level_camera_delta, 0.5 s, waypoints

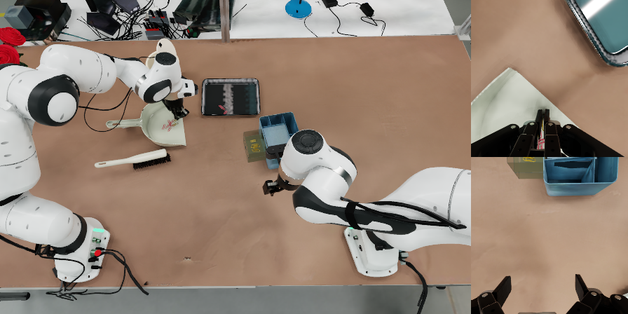R 162 955 308, 1 100 0, 98 -1 20, 88. L -257 1124 703, -7 100 -4, 81 4 -59, 7. Camera 1141, 0 91 41, 100 0 0

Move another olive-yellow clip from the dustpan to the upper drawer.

R500500500500500500501 L511470498502500499493
